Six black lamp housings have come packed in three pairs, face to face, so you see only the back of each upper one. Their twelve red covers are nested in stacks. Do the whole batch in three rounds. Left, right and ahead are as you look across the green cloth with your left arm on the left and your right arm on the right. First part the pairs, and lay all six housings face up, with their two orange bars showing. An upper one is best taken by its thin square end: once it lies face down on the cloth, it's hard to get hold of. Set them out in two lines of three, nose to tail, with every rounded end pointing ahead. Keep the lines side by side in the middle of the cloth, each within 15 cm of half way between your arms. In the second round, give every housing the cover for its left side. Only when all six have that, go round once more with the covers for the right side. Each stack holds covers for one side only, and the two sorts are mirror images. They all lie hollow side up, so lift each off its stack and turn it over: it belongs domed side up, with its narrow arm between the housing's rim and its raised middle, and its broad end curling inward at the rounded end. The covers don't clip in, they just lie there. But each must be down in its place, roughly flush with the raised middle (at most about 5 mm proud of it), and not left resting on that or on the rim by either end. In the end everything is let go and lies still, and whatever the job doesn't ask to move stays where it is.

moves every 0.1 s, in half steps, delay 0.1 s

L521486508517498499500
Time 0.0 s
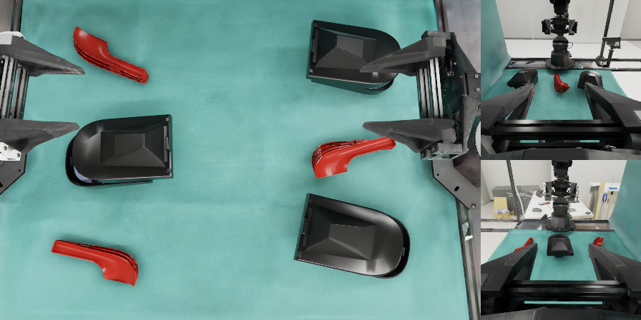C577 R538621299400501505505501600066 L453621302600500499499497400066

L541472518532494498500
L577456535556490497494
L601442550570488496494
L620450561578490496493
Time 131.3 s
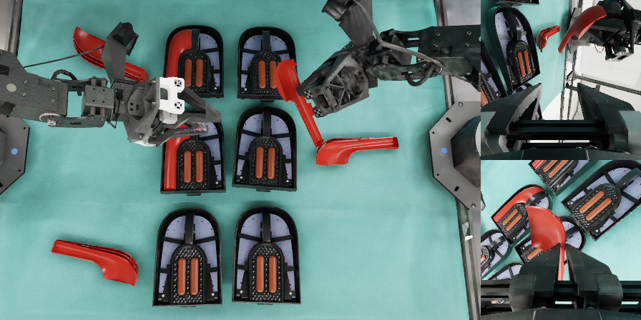C577 R522657318437576515565541564005 L492650302593537502536407505045

R419472526474538559496 L471470475506510440500
R429478517475532553496 L466480475504510455500
R449490499476516539496 L475498483503506476500
R450490470469500540496 L486512489502504492500
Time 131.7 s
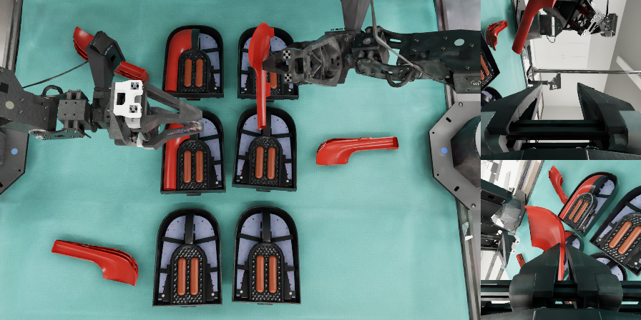C577 R507649325418552524557574535005 L488640299600498499498400502045

R443484447462490547496 L494522494
R447484426454482549496 L496524495503502507500
R455486412447476545496 L496524495503502507500
R472492415452474532496 L496524495501502505500
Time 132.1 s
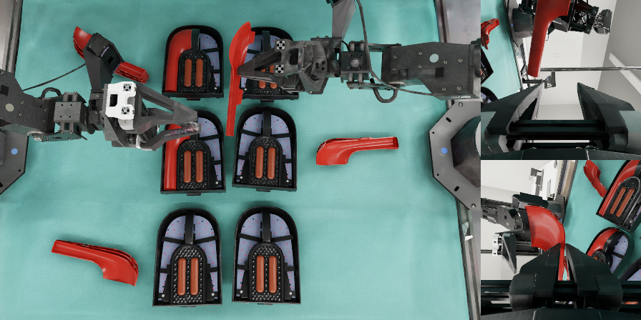C577 R499643318406532510533593515005 L488640298600497498497400502045

R485496425460474523497 L498520496
R496506453478482510497 L499510497
R502512473492490502497 L499504497
R506516487
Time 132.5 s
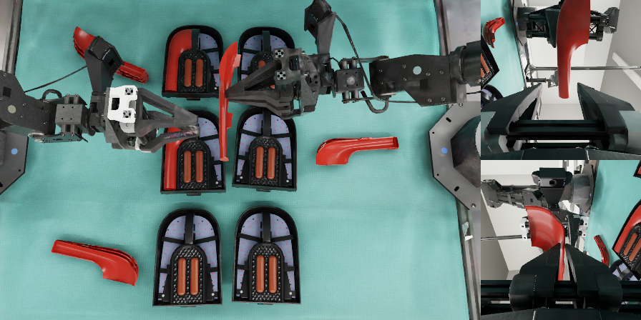C577 R496639309402518494518598498005 L488643298600499498499400502045

R506518490
R505518491
R503516490
R502512492
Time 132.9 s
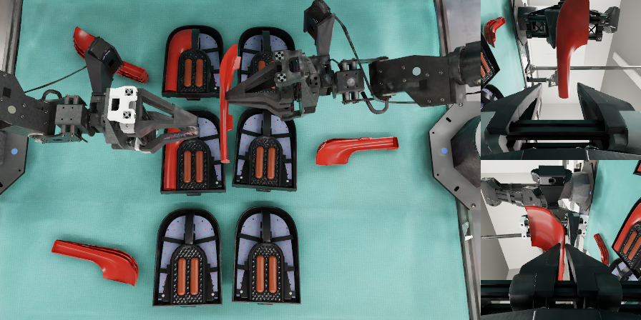C577 R496640308402518493518598498005 L487643298600499497499400502045

R501508494
R502504497
hold
hold
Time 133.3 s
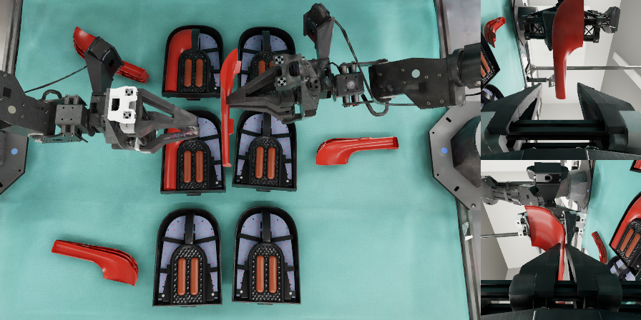C577 R496642307402519492519598498004 L487643298600499497499400502045

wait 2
L515500502500500504495
L528498503499502506495
L547496503497504510494
L560492506497502510500
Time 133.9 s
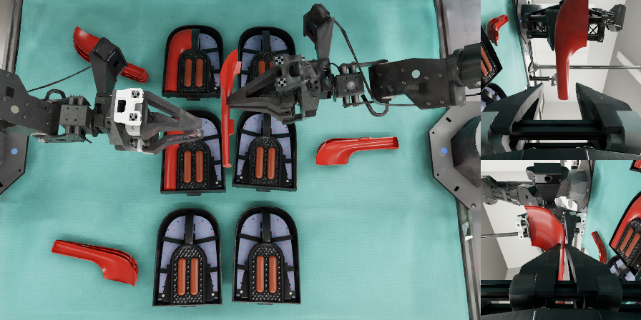C577 R496642307402519492519598498004 L490644297600502496502400502041

L550492510
L534492509
L520490510
L513490510
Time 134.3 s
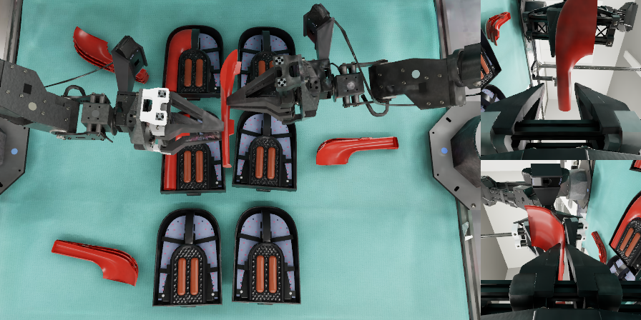C577 R496642307402519492519598498004 L496644297600507494507400502039

L508490510
L507490511
L507490511498498499462
L505492508499498497462
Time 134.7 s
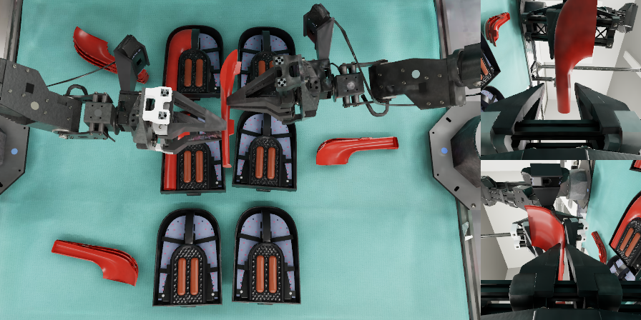C577 R496642307402519492519598498004 L497644297600506494507400502032

L501494505499498497475
L500496504498498499482
L501498503500500500482
L501496503501500498482
R499498502499500502514 L500496504
R500498500499500502506 L501498503
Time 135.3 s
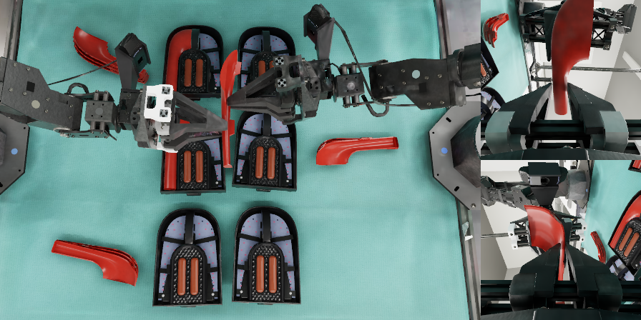C577 R496642307402519492520598498007 L497643297600506495506400503019

hold
L500498496
L501500494
L500500496
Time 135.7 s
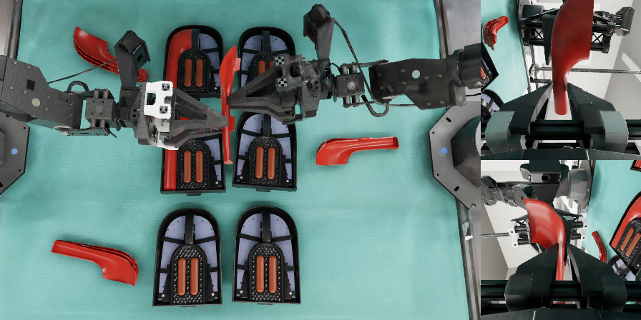C577 R496641307402519492519598498010 L497643298600505495505400503019

L500500496
R523498509504502498507 L500500496
R548498517509506496507
R565502554531518484508 L500510477495504516490
R570508585550528472505 L503520457492508528490
